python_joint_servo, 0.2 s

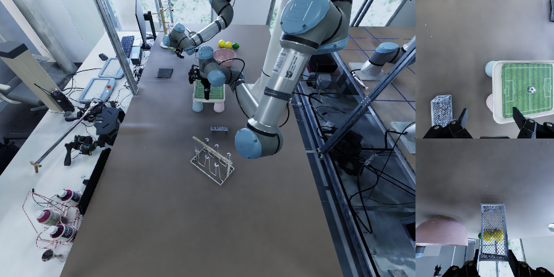R joints 53 -35 48 -141 114 -27, 532 -456 121, -69 -53 -49, 61 -79 0, 55. L joints -42 -113 -115 -92 -124 -64, 417 210 206, -1 -20 -98, -2 -98 20, 88. Camera 376 1125 1004, 3 -58 -81, -100 -4 -1
right.servo_j([0.917, -0.614, 0.837, -2.467, 1.985, -0.468])
right.gripper.move(0.055)
left.servo_j([-0.735, -1.969, -2.015, -1.607, -2.167, -1.114])
left.gripper.move(0.088)

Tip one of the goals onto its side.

right.servo_j([0.900, -0.566, 0.742, -2.473, 1.928, -0.501])
right.gripper.move(0.015)
